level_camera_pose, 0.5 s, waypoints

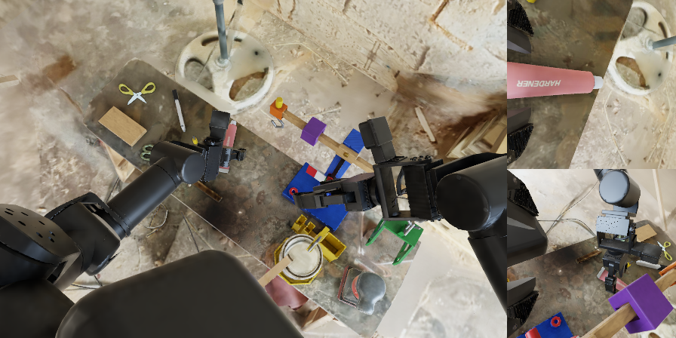R 113 682 207, -65 74 20, 73 52 44, 59. L -88 980 449, 11 84 53, 98 1 -22, 64. Camera 995, 0 93 36, 100 0 0
R528671302435574520573552544059 L478745362511584553598501478064

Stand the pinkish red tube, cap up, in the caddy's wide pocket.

R528671302436574520573552544058 L478745362512584553598500478015
